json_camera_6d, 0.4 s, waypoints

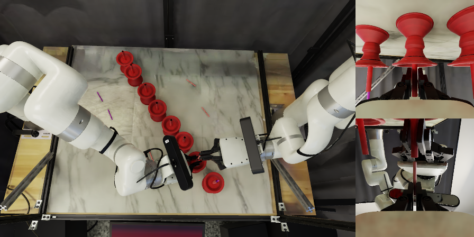R 85 127 777, -99 11 -7, 13 93 -34, 4. L 70 156 852, 81 -13 57, -36 -88 31, 11. Camera 947, 3 -35 -94
{"right": {"position": [0.085, 0.127, 0.777], "rotation": [-0.028, 0.345, 0.938, 0.131, 0.932, -0.339], "gripper": 0.004}, "left": {"position": [0.070, 0.156, 0.852], "rotation": [-0.465, 0.458, 0.758, -0.358, -0.880, 0.312], "gripper": 0.011}}

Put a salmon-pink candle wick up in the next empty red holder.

{"right": {"position": [0.085, 0.128, 0.780], "rotation": [-0.028, 0.346, 0.938, 0.131, 0.931, -0.340], "gripper": 0.001}, "left": {"position": [0.070, 0.156, 0.852], "rotation": [-0.466, 0.457, 0.758, -0.359, -0.880, 0.310], "gripper": 0.008}}
